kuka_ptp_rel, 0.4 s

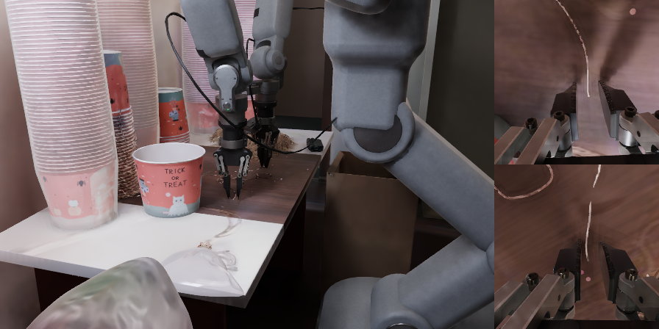R joints -127 -64 45 121 106 -20 12, 288 -195 12, 0 0 -100, 87 -50 0, 18. L joints 132 80 -60 -116 -102 29 -10, 295 79 12, -1 0 -100, -99 -14 0, 18. Camera -46 1098 428, 27 -91 -30, -96 -29 0

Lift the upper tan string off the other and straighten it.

R: PTP_REL {A1 -0.68, A2 -0.07, A3 0.11, A4 -0.45, A5 -0.20, A6 0.16, A7 0.20}
R: GRIP(0.0)
L: PTP_REL {A1 0.63, A2 0.15, A3 0.20, A4 0.34, A5 0.32, A6 -0.34, A7 -0.26}
L: GRIP(0.0)
